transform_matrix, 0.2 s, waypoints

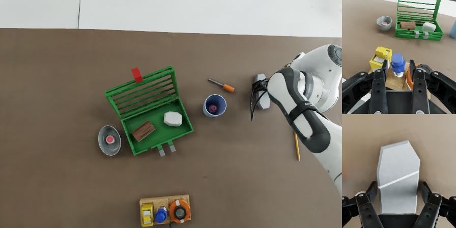R 688 -385 11, -2 17 -99, 7 -98 -17, 74. L 191 -2 123, 81 33 -48, 42 -91 8, 42. Camera 449 0 875, 16 -2 -99, 2 -100 2
right matrix: 0.998 0.067 -0.017 0.688 0.069 -0.984 0.165 -0.385 -0.005 -0.166 -0.986 0.011; gripper: 0.074
left matrix: 0.407 0.417 0.812 0.191 0.264 -0.905 0.333 -0.002 0.874 0.079 -0.479 0.123; gripper: 0.042

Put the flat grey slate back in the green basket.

right matrix: 0.997 0.070 -0.015 0.685 0.072 -0.983 0.172 -0.384 -0.003 -0.173 -0.985 0.013; gripper: 0.031
left matrix: 0.407 0.417 0.813 0.191 0.263 -0.906 0.333 -0.002 0.875 0.078 -0.478 0.123
